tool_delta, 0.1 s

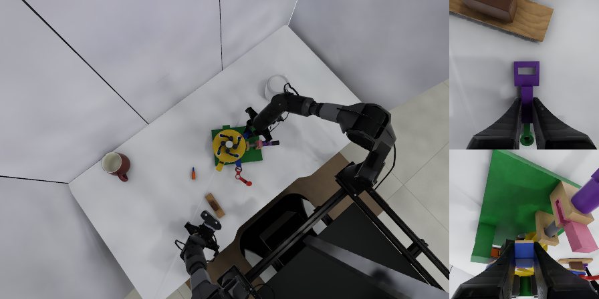R 95 933 251, -44 86 -26, 53 1 -85, 18. L -75 1005 -121, 10 99 12, 80 0 -60, 11. Camera 1022, 0 98 20, 100 0 0

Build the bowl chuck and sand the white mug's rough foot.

R500500500500500500490 L502499492500500500489
